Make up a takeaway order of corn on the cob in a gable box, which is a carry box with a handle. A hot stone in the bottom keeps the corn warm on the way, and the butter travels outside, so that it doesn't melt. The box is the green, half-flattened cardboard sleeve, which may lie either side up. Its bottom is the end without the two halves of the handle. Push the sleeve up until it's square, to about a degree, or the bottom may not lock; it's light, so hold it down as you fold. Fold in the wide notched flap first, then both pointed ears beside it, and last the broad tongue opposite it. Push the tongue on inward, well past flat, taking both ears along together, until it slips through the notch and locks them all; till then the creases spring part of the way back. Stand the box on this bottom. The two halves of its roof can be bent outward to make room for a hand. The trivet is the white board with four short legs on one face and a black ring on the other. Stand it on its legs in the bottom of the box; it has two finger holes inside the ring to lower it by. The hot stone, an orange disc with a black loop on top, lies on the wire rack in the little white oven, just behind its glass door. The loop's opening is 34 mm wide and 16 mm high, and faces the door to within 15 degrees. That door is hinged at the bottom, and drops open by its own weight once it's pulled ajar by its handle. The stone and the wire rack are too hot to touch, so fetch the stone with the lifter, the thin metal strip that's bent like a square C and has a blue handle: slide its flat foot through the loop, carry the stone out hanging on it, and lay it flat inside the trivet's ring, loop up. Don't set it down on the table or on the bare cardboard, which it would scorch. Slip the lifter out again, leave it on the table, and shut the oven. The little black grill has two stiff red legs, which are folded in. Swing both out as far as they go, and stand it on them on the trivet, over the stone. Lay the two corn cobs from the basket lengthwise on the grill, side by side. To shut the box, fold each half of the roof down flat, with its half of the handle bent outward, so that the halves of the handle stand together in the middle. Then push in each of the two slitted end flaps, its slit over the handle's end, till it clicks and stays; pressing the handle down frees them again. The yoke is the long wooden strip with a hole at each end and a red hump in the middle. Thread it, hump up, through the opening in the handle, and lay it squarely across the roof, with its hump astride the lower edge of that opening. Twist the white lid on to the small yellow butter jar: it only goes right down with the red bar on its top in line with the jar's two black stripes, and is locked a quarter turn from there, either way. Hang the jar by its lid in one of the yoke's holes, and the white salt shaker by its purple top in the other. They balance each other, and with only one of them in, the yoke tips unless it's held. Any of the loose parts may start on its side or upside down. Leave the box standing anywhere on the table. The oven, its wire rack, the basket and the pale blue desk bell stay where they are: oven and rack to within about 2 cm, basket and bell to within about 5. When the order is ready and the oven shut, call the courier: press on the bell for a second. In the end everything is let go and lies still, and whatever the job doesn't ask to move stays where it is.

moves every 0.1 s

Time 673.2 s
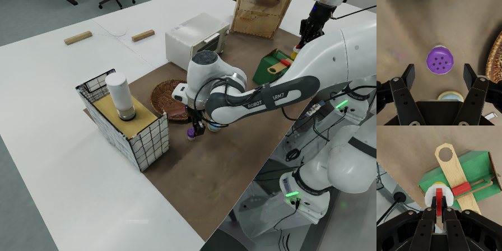C555 R632608437501600499486501599009e750549448 L514662356500600500464500593069e620551322

R537495538501518501492 L499509503
R530497530501514502492 L499508503
R532500531501515502492 L499508502
R533504532500516502492 L499507501
R536507538500518502492 L499507501
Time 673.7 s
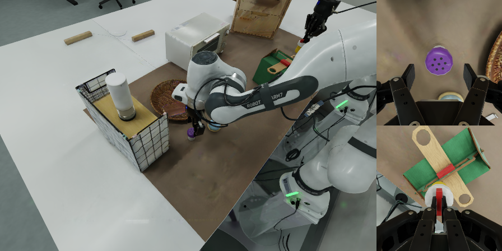C555 R641608449502600500500500600009e758548445 L513663356500600500465500594069e620551322

R528506530500515502492 L499506501
R528509530500515503492 L499506501
R528512530500516504492 L499506501
R530515533500517504492 L499505501
R524512527500514504492 L499504501
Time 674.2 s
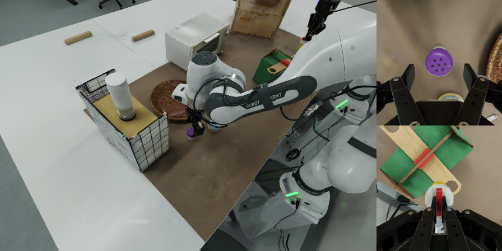C555 R650611460504600500514500599009e765547441 L513663356500600499465501594069e620552323

R520516521500512504492 L500504501
R515519515500510504492 L500504501
R513521513500509504492 L500503501
R511518511500509504492 L500503501
R508516509500508505492 L499502500
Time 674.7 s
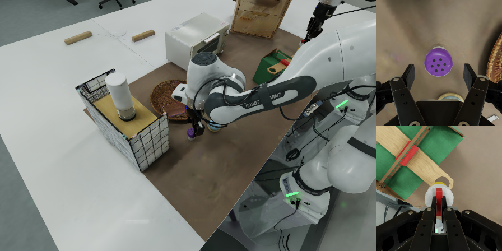C555 R654618465504600500520499598009e769548440 L513664356500600499465501594069e619552323

R506513506500507505492 L499502500
R504511504500506505492 L499502500
R504510504500505504492 L499502500
R503509503500505504492 L499502500
R503509503500505504492 L500502500
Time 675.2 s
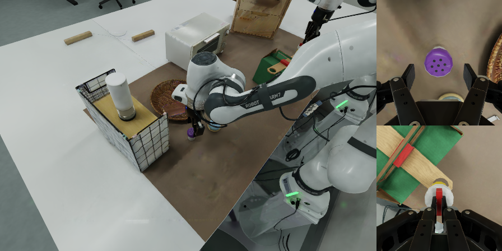C555 R655623466503600500521499598009e769548439 L513664356500600499465501594069e619552323

R502509502500505504492
R502506502500505504492
R502504501500505504492
R502501501500505504492
R502500501500504504492
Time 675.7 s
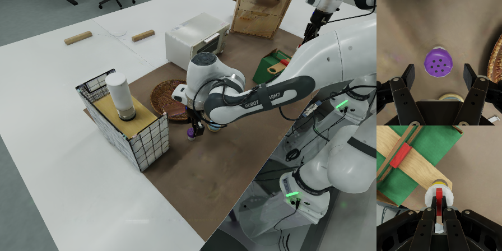C555 R655625466503600500521499598009e769548439 L513664356500600499465501594069e619552323

R501500501500504504492
R501500501500504504492
R501500501500504504492
R502500501500504504492
R502500501500504504492
R503500501500504503492
R502499501500504503492
R502499501500504503492
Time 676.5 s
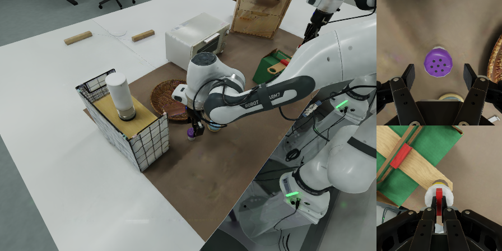C555 R655625466502600500522499597009e770548438 L513664356500600499465501594069e619552323

R501499502500504503492
R502500502500504503492
R502500502500503502492
R502500501500503502492
R502499501500503502492
R502499501500503502492
R502499501500503502492
R502499501500503502492
R502499501500503502492
R501499501500503502492
hold
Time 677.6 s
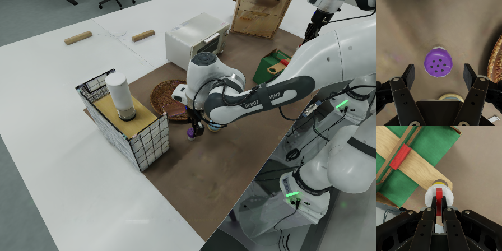C555 R655624466501600500524499597009e771548438 L513664356500600499465501594069e619552323

hold
hold
hold
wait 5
L500505500
L500510500
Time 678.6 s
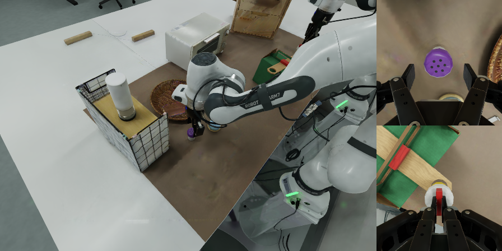C555 R655624466500600500526500597009e772548438 L513665356499600499465501594069e619552323

L500513500500501500500
L500511500
L500510501
L499509501
L499508501
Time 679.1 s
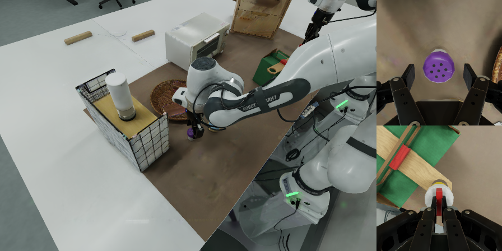C555 R655624466500600500525500597009e772548438 L513668356499600498466502594069e618552324

L500508501
L500509501
L500506501
L500504501
L500502502
